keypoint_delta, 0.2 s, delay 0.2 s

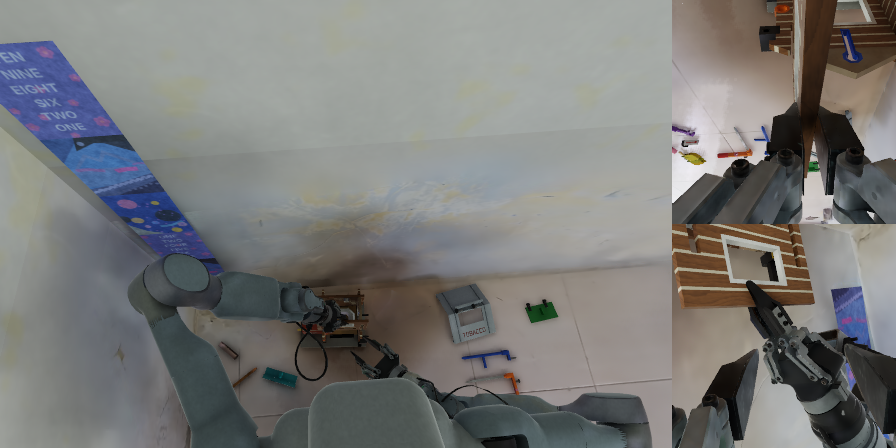R 58 1256 192, -69 37 62, -70 -14 -70, 55. L 23 1323 275, 49 87 1, -2 0 100, 8. Camera 1572, -1 91 41, 100 1 0

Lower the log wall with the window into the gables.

R500500500503501503497500497 L500513500500501493500501508
